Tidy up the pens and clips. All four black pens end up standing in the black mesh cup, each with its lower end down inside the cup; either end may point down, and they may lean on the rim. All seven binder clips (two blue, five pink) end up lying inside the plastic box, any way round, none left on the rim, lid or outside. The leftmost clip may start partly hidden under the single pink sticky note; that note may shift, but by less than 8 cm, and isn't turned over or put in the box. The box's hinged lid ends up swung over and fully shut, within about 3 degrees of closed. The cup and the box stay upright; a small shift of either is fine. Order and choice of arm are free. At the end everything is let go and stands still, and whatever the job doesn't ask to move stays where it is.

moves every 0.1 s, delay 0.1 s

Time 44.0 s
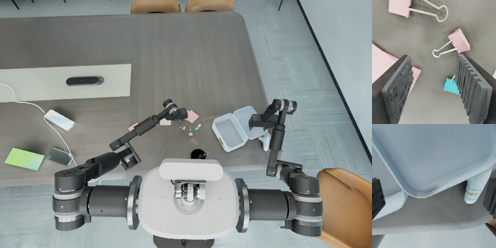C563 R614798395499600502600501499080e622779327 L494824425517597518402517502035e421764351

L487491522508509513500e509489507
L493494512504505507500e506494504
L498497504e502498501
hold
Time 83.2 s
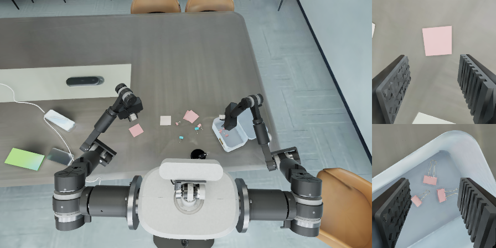C563 R562805407477597509509493599038e619772336 L427787405500600499414500450040e384763349

R428509489502469498500e466486518
R417512482503463496500e459481521
R414513477505458495500e455476522
R420514474507456492500e453472521
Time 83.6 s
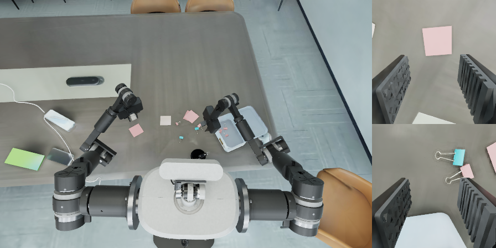C563 R532811401479598501460490591038e605766343 L427787405500600499414500450040e384763349

R431515475509456490500e453469519
R444515480510458488500e455467516
R460513488510463487500e459468513
R472509496509469488500e466471510
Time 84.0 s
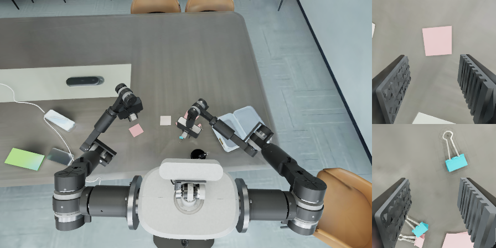C563 R506818393494600505412492546038e588754350 L427787405500600499414500450040e384763349

R482506500508478491500e475478506
R491502502505488495500e486487503
R497500501502495498500e494494501
hold
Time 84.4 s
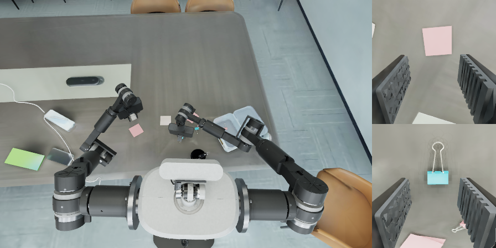C563 R499821393503599513402500520038e578746353 L427787405500600499414500450040e384763349

hold
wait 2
R499506501
R498512502
R500508501
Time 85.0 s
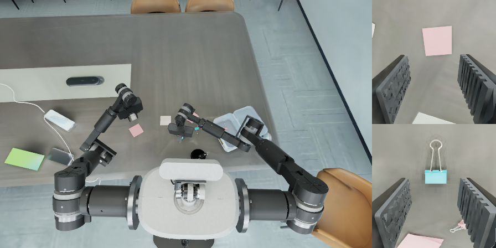C563 R499822394502599514402500519038e578746353 L427787405500600499414500450040e384763349

R500508501
R499512502
R499509501
R500508501
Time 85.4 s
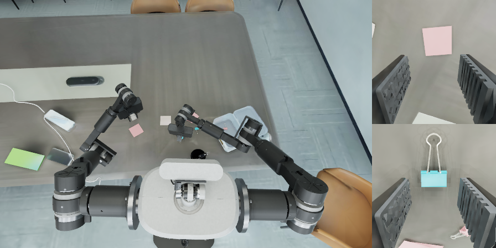C563 R499826395502599514402500519038e577746352 L427787405500600499414500450040e384763349

R500512501
R500509500
R500506500
R500506501
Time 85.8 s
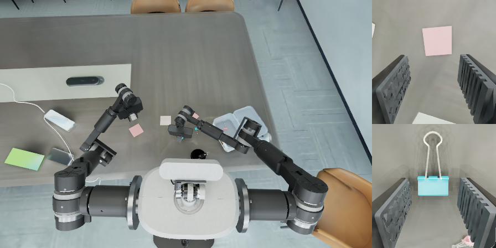C563 R499830395502599514402500519038e576747351 L427787405500600499414500450040e384763349

R501505500500500500463
R500503500500500500463
R500501500500500499478
R501501500500500499479
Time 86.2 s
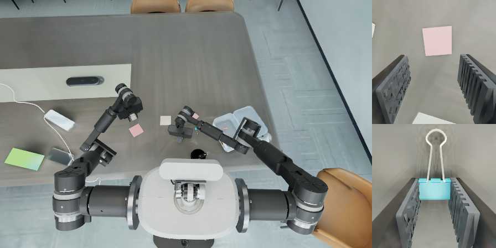C563 R498831396502599514402500519023e575747351 L427787405500600499414500450040e384763349

R504489499499500500479
R508477497
R522472500499500501490
R535471501498500501490
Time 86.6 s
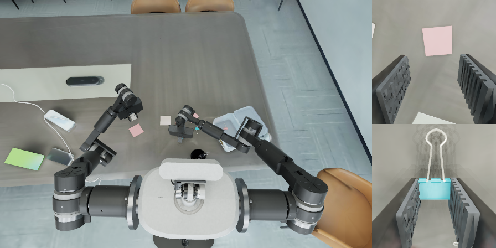C563 R501825393502599512402500518023e579747352 L427787405500600499414500450040e384763349

R544471503498501500490
R547469503498501500490
R548468504498500500490
R548467504498500501490
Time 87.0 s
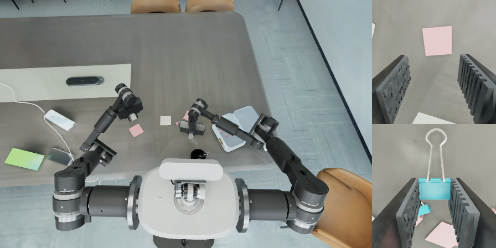C563 R518812392502600508402501518023e597745357 L427787405500600499414500450040e384763349

R547467503498501501490
R548467503498501500490
R547467503498501500490
R547467503498501500490
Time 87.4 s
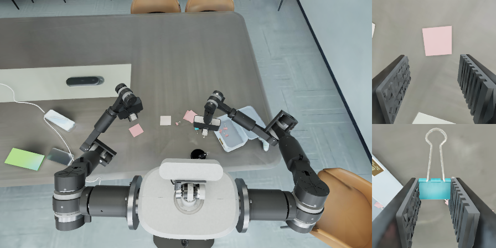C563 R537798391501600503402500518023e616741360 L427787405500600499414500450040e384763349

R544469502498500500490
R542471502498501500490
R524484503
R508496503
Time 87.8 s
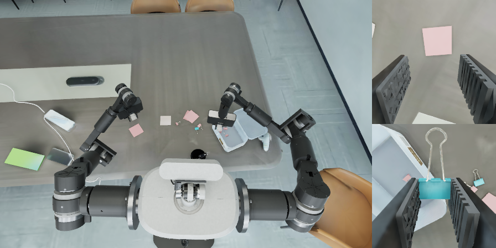C563 R554786391501600500402501519023e629736360 L427787405500600499414500450040e384763349

hold
hold
hold
R513526504500500501490e514514489
R548585507500501502490e543540464
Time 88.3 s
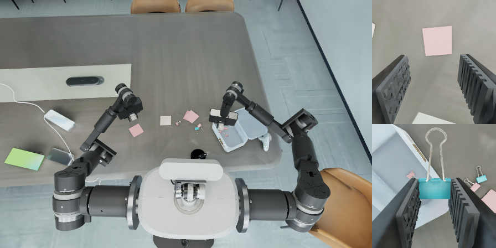C563 R555786392500600501402500518023e633737358 L427787405500600499414500450040e384763349

R584627497e564554440
R561582489497502498490e541532459
R543551484497501497490e524517473
R520526495e513508485
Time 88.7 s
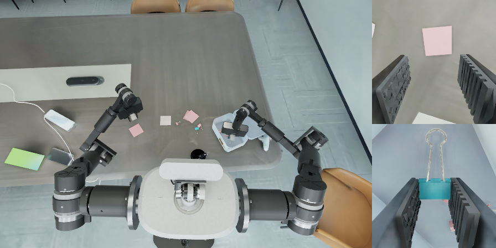C563 R578822392499600500402499519023e649751343 L427787405500600499414500450040e384763349

R511511494
hold
hold
hold
R500499500500500500514
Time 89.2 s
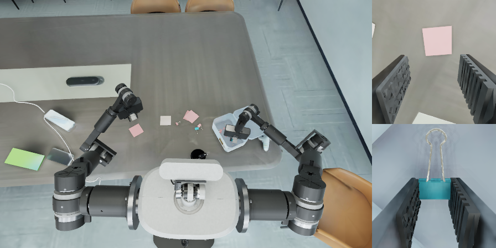C563 R583828390500600499402500518023e652753340 L427787405500600499414500450040e384763349

R500499500500500500514
R499489500500500500508
R498478500
R487473507501506500505
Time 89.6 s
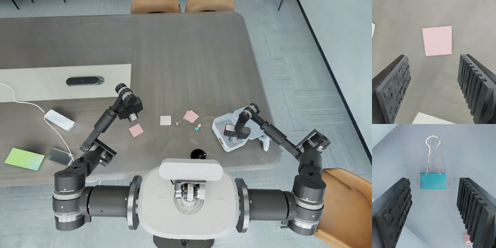C563 R582824390500600499402500518037e651752341 L427787405500600499414500450040e384763349

R477472513501512500505
R465471516500514500507
R459471518500515500506
R456471518501515501508
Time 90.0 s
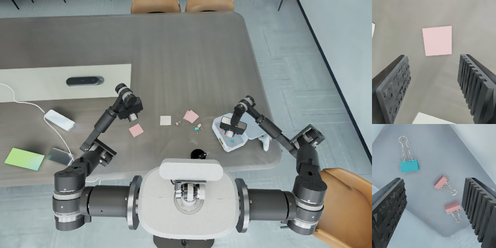C563 R572813395501600499407501537046e642749347 L427787405500600499414500450040e384763349

R456471518501515501507
R459473517500514501508
R462474515500515501506
R478484508500508500500
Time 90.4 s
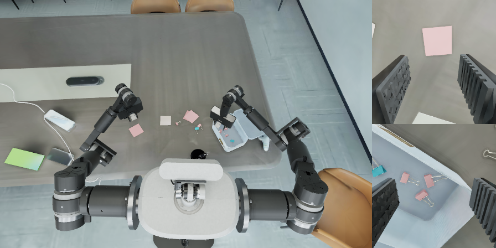C563 R556802403500600499419501558058e626747355 L427787405500600499414500450040e384763349

R492495502
hold
hold
hold
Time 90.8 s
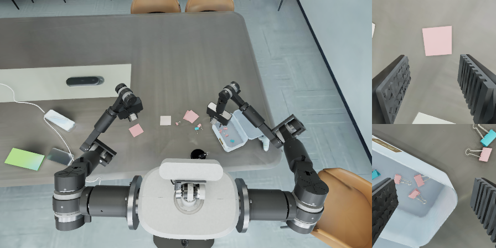C563 R552798405500600500421500561059e620745357 L427787405500600499414500450040e384763349

R495503505501502501500e494503499
R481514516502505502500e477508498
R467529522501507502500e457513496
R459539519499507501500e444516492
R457543509498506500500e441514489
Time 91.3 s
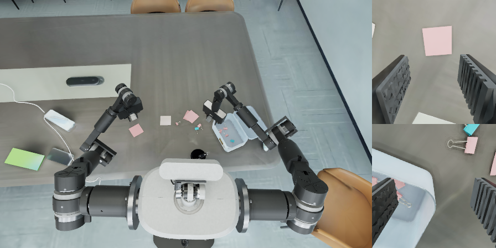C563 R545807414499600503427498568059e610748356 L427787405500600499414500450040e384763349

R462540498497505500500e450511488
R475527493497502500500e467506491
R488510494e486502496
R496502498
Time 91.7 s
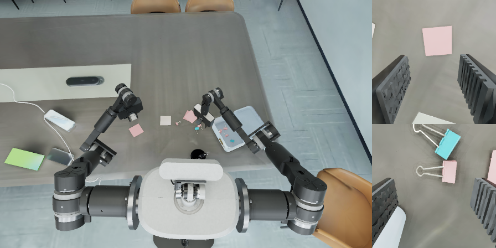C563 R532821414500600500431500572059e593753353 L427787405500600499414500450040e384763349

hold
hold
hold
R499505500
R499512501
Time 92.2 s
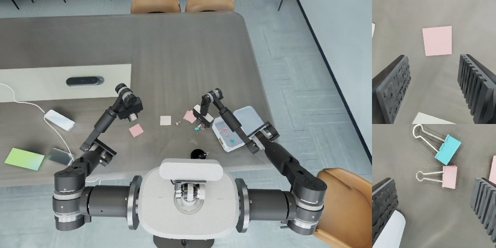C563 R532822414500600500431500572059e592753352 L427787405500600499414500450040e384763349

R500509500
R500508499
R500512500
R500509499
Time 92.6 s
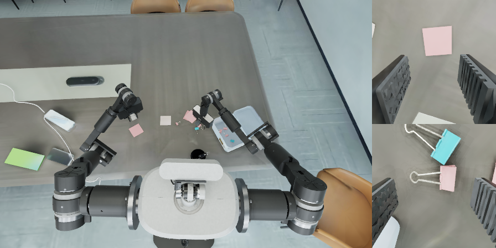C563 R532825415500600500430500572059e591753352 L427787405500600499414500450040e384763349

R500509499
R500512500
R500508499
R500505499
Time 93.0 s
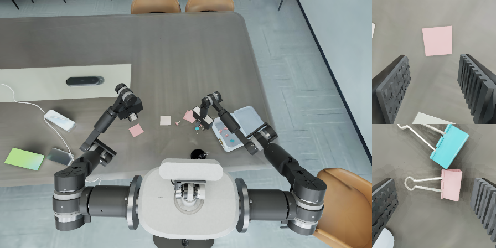C563 R532829415500600500431500572059e590754351 L427787405500600499414500450040e384763349

R500507500
R500506500
R500503499
R500501500500500500460
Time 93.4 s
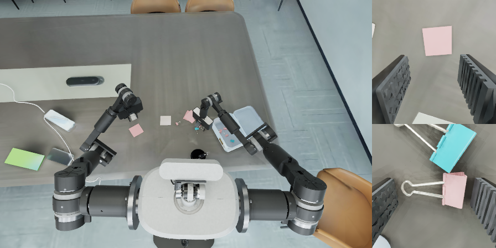C563 R532832415500600500431500572059e590754351 L427787405500600499414500450040e384763349

R500500500500500500460
R500500500500500500460
R500500500500500500460
R501489499500501500460
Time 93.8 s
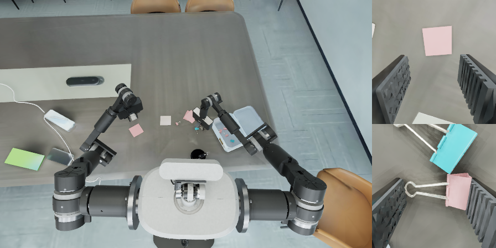C563 R532832415500600500431500572046e590754351 L427787405500600499414500450040e384763349

R503479499
R511471499501504500490
R519466498500508500490e525499505
R525462498500508500490e529497506
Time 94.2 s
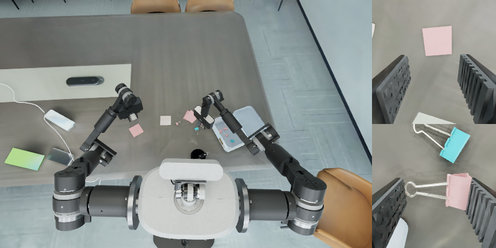C563 R534823413500600499434500575046e594755352 L427787405500600499414500450040e384763349

R528458498501507499490
R528458497501508500490
R528458497501508500490
R527461498501508500490
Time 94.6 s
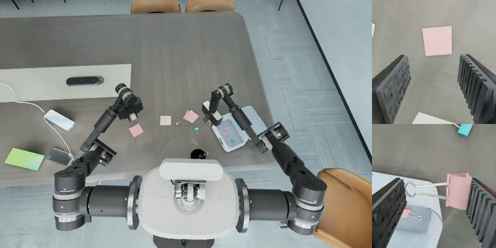C563 R545805410500600499443501582046e605753353 L427787405500600499414500450040e384763349

R524462498501508500490
R514479500501505500490
R504495502
hold
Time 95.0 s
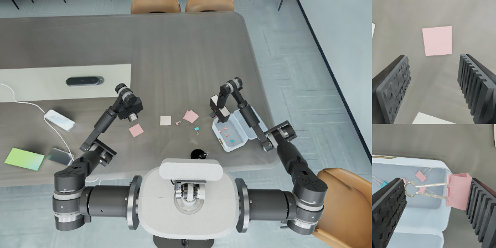C563 R553792410500600500451500587046e611751355 L427787405500600499414500450040e384763349

hold
hold
R517523500e515511491
R556571494e549533468
R589603480e574544447
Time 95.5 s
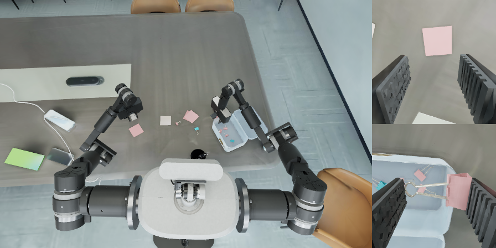C563 R558800410499600502451498587046e616754352 L427787405500600499414500450040e384763349

R581586474498501498490e563533451
R542540483498501498490e529513476
R511509495
hold
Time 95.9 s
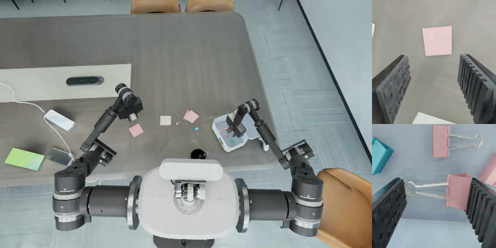C563 R582827402501600500451501587046e636766337 L427787405500600499414500450040e384763349

hold
hold
R500499500500500500514
R500499500500500500513
R499488500500500500508
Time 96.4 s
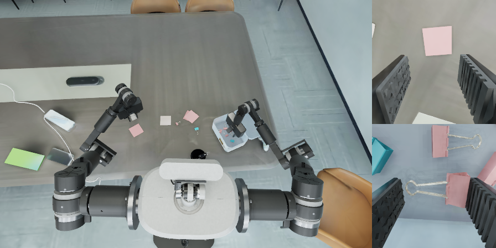C563 R582827402500600500451500587054e636765337 L427787405500600499414500450040e384763349

R498477500
R487469503500494500493
R476466505500488500493
R466463507501486501490
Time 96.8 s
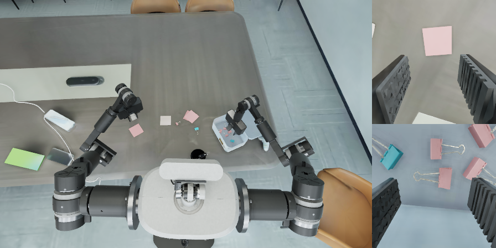C563 R579818403501600499446501584054e634762341 L427787405500600499414500450040e384763349

R462461507501485501491
R463462507501484500489
R464465506501484500492
R479480504501491500500
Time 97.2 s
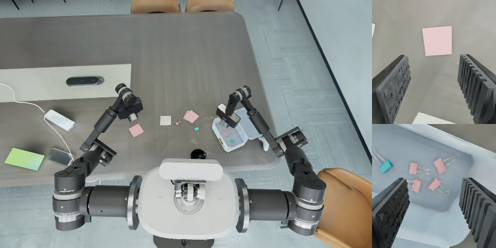C563 R564802405500600500428500569040e625756349 L427787405500600499414500450040e384763349

R493493502
hold
hold
R495502499499498501500e498498501
R479508497498490502500e491494505
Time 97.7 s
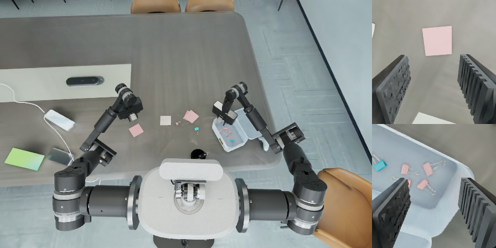C563 R560798406500600501424499565039e622752353 L427787405500600499414500450040e384763349

R462515494497480502500e482487510
R449520490496473503500e475481515
R446524490496470503500e470475517
R450527493498469501500e466471517
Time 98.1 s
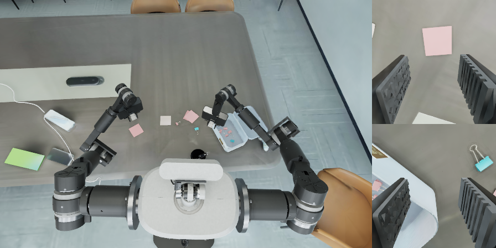C563 R543807403496600494407498537039e614747357 L427787405500600499414500450040e384763349

R459526498500470500500e465468516
R469523506503473499500e467467514
R481518516505478498500e470468511
R490512522506483498500e474471509
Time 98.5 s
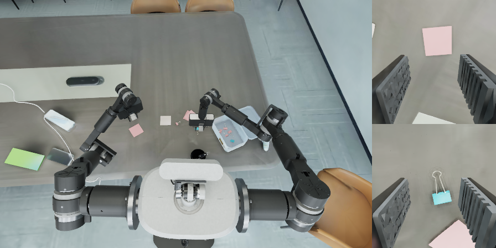C563 R527819404497600493400497494039e601735363 L427787405500600499414500450040e384763349

R495506523506487498500e480477506
R499501516504492498500e486486503
R500499506e494494501
hold
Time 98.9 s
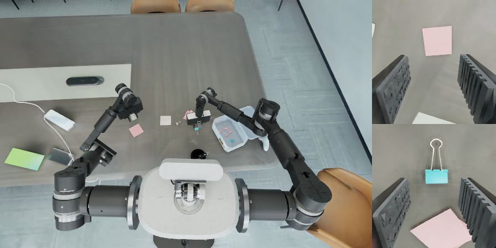C563 R525821411500600500403500477039e594727366 L427787405500600499414500450040e384763349

hold
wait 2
R499506500504500501500
R499512498507500502500
R501508497504499501500
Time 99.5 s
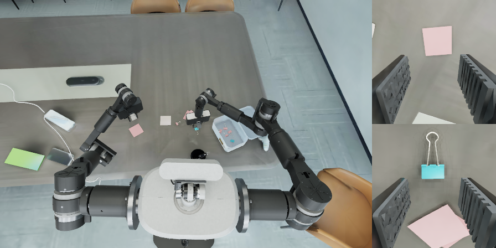C563 R523822412498600504403499477039e595726366 L427787405500600499414500450040e384763349

R502509498505499500500
R500512499508499501500
R500508498504499501500
R501509498
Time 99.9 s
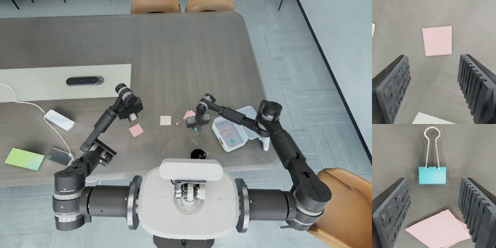C563 R523826411497599513403500476039e599729365 L427787405500600499414500450040e384763349

R500513501
R500509500
R499505499
R499506500
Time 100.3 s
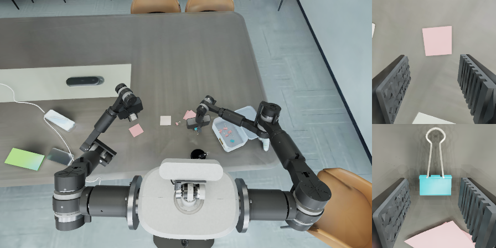C563 R524829412497599513403500476039e599731365 L427787405500600499414500450040e384763349

R500505500500500500461
R500503500500500500461
R500501500500500500478
R500501500500500500478
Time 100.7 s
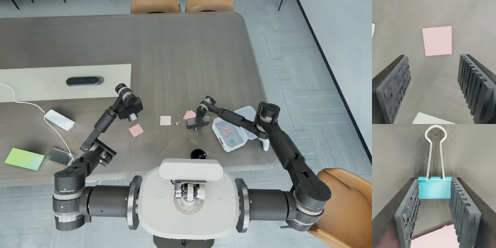C563 R524831412497599513403500476024e599731365 L427787405500600499414500450040e384763349

R502490499500500500478
R504479498
R513471500
R520465504
R526461507
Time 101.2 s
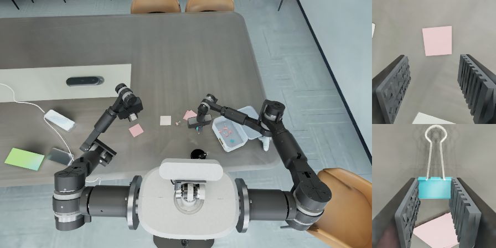C563 R527822410497599513403500476024e604727366 L427787405500600499414500450040e384763349

R528457507
R529456507
R529456507
R527458507
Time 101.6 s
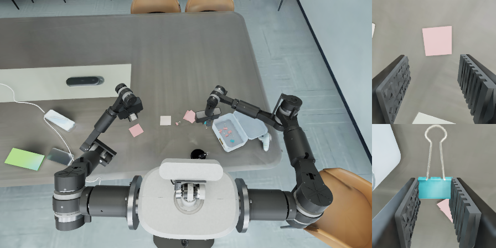C563 R538805411497599512403500475024e617717368 L427787405500600499414500450040e384763349

R525461507
R515478504
R505494503
hold
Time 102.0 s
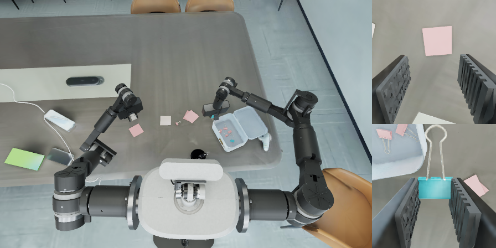C563 R546792414497599514403501476024e627710368 L427787405500600499414500450040e384763349

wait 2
R524525506e518512494
R572572512e550533481
R588583507e557537475
R552545498499502499490e531519485
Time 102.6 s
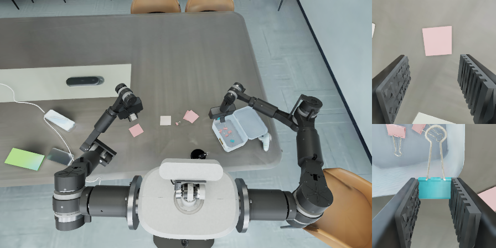C563 R562809417496599514403500475024e635716365 L427787405500600499414500450040e384763349

R514512496
hold
hold
hold
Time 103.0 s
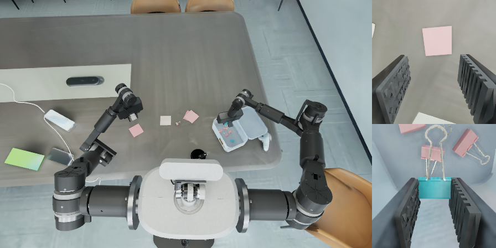C563 R571817416497599513403500475024e642720361 L427787405500600499414500450040e384763349

R500505500
R500509500
R499511500
R500512499
R500512499
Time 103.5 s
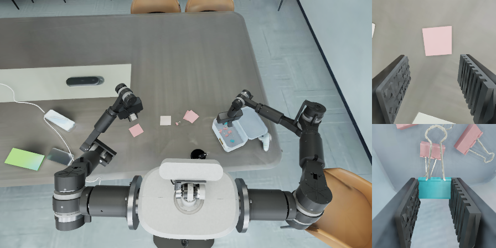C563 R571820417497599514403500476024e642722361 L427787405500600499414500450040e384763349

R500512499
R500511499
R500510499
R500505500499500500515
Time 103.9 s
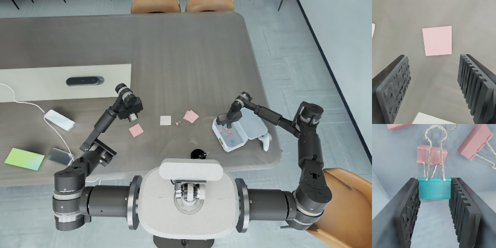C563 R571824417497599514403500476024e641724361 L427787405500600499414500450040e384763349

R500501500499500500515
R499489500500500500508
R499478500
R491468501501506501504
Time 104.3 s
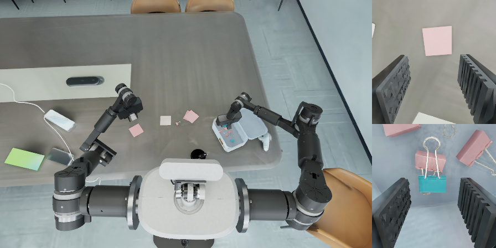C563 R570823415497599513403500475039e640724361 L427787405500600499414500450040e384763349

R484463502501511502500
R478461502500512503508
R476460503500514503507
R485477503501507502500
